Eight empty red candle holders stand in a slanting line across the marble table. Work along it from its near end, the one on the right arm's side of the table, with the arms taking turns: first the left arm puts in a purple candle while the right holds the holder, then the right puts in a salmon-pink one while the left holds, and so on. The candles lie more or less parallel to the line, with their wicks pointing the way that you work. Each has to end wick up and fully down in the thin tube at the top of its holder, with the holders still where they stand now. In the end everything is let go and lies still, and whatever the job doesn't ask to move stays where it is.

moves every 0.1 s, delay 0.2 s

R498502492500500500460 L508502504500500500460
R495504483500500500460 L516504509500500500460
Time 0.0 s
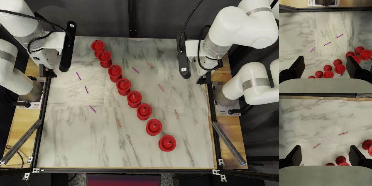C570 R563665331505600500500500400089 L421662335498600501502499600089

R493511472500500504460 L525509515500496502460
R492516466500500509465 L532513518500492504460
R492524458501500516477 L536518520500478504472
R491531452501501522488 L539520522501466503483
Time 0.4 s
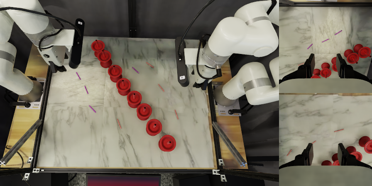C570 R560668322499600500498500400044 L429665340497600501498499600043

R494536451501500521500 L537521521502462501495
R495538451501500520500 L534521519502462500500
R494538452501500519500 L533522519501462500500
R495538454502500517500 L535524519501462499500
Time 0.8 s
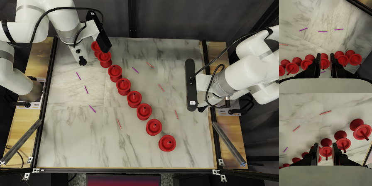C570 R554678303468595502495500400027 L445672348495600501449497586020

R494537458503500516500 L535526520502463499500
R493535461502500516500 L535528520501463500500
R493533465502500516500 L535530520501463500500
R492531467503500516500 L535532520501463499500
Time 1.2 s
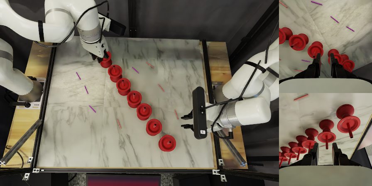C570 R550691283441581504492499400027 L459682356497600500410497543020

R491527470502500514500 L534533519501464499500
R490525474502500512500 L533535519501463499500
R489520482502500507500 L532536518500463498500
R489517488 L531537518500464498500
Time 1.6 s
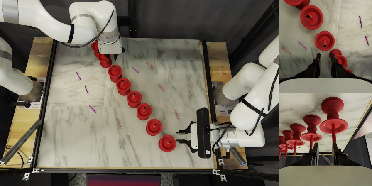C570 R546703270424565506491499400027 L474694364499600501401499487020

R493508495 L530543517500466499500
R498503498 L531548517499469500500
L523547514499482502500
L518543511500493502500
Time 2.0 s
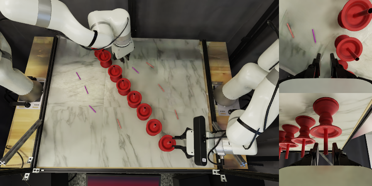C570 R542708266422562507491501400027 L488710371502600501422502437020

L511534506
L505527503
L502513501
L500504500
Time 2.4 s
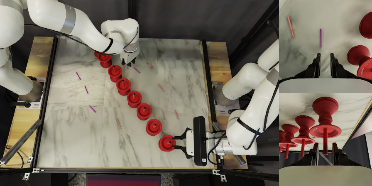C570 R542708266422561507491500400027 L494726375500600501430501429020

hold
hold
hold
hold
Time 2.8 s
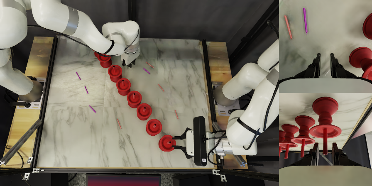C570 R542708266422562507491500400027 L494728375500600501430500429020

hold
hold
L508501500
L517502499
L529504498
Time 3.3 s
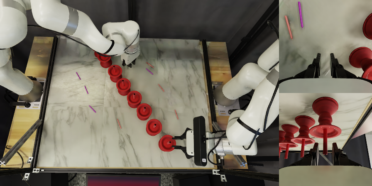C570 R542708266422562507491500400027 L495728375500600501430501429020

L537505498500499500500
L536504498
L531504499
L523503499
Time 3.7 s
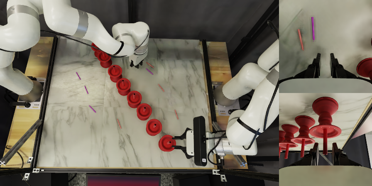C570 R542708266422562507491500400027 L505729374500600501431500428020

L517503499500499500500
L509501499
L503501500
hold
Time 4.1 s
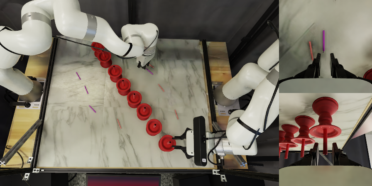C570 R542708266422562507491500400027 L515730374500600501431500427020

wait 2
R497506501500500500495 L501504498
R495511501500500500495 L503507497
R492514501500501500495 L503510497
R490514501 L503511497
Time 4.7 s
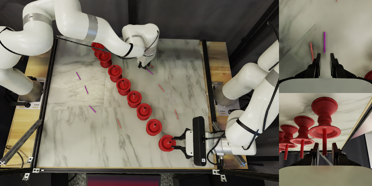C570 R542709266421561507491500400026 L515731374500600501432500427020

R491511501 L502509498
R492508501 L501507498
R494504501500500500495 L501504500
R497502501500500500495 L500503500
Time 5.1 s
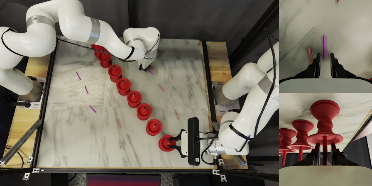C570 R538714266421561508490500400021 L516735372499600501431500427020

R499501500500500500495
R499501500500500500495
R499500500500500500495
R500500501500500500495
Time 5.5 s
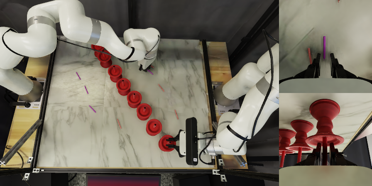C570 R537715266421561507491500400015 L517736372500600501432500427020

hold
hold
hold
hold
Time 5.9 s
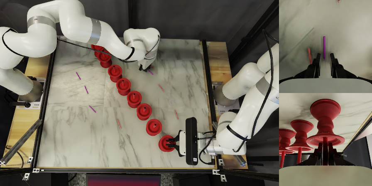C570 R537715267421561507491500400011 L517736372500600501432500427020

hold
L500501500
L500502500
hold
L500502500
hold
L500502500
hold
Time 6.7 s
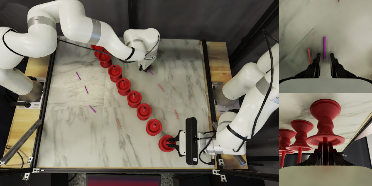C570 R537715267421561507491500400011 L517736372500600501432500427020

L500502500
hold
L500501500
L500500500
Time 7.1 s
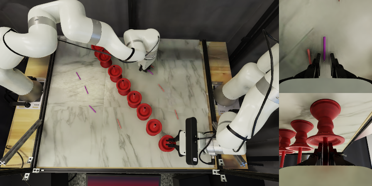C570 R537715267421561507491500400011 L517737372500600501432500427020

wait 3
L500500500500500500495
L500500500500500500495
L500500500500500500495
L500500500500500500495
L500500500500500500495
L500500500500500500495
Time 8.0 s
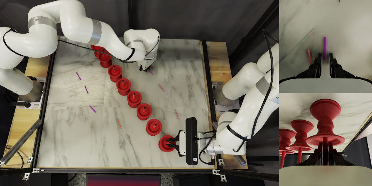C570 R537715267421561507491500400011 L517737372500600501432500427015

L500500500500500500495
L500500500500500500495
L500500500500500500495
L500500500500500500495
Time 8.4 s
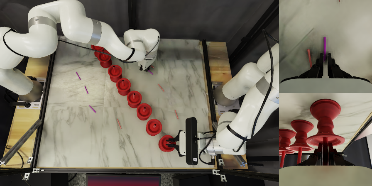C570 R537715267421561507491500400011 L517737372500600501432500427007

hold
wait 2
L500493500500500500508
L500486500
L501477500
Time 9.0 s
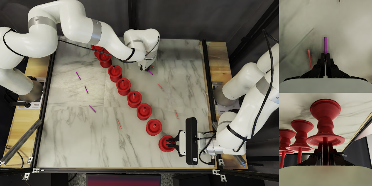C570 R537715267421561507491500400011 L517737372500600501432500427003

L502473500
L502472501
L502474501
L502484501
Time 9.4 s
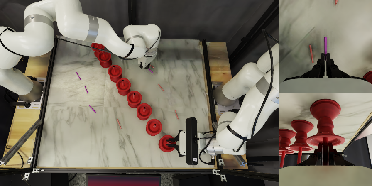C570 R537715267421561507491500400011 L516729372499600501431500427003

L502494501
hold
hold
L496487499
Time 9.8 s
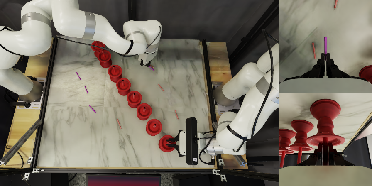C570 R537715267421561507491500400011 L517723372500600501431500427003

L492474497
L496464479510508497500
L501464461519517495500
L503472447523523495500
L504479452526524494500
